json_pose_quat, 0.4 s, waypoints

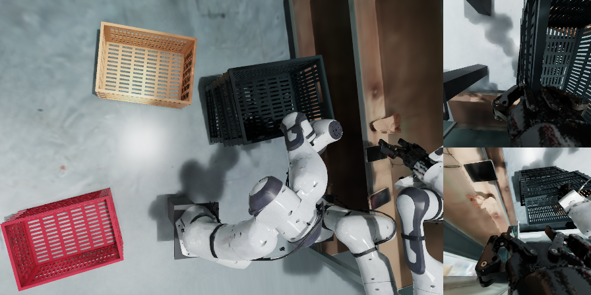R 350 -355 922, 48 0 -88, -2 100 -1, 88. L 383 -108 586, -2 2 -100, 98 21 -1, 15. Camera 366 614 1901, -3 -30 -95, -1 -95 30
{"right": {"position": [0.350, -0.355, 0.922], "rotation": [0.249, -0.012, 0.968, -0.003], "gripper": 0.088}, "left": {"position": [0.383, -0.108, 0.586], "rotation": [0.013, -0.628, -0.778, -0.003], "gripper": 0.015}}

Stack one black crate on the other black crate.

{"left": {"position": [0.383, -0.127, 0.573], "rotation": [0.000, -0.654, -0.757, 0.002], "gripper": 0.000}}
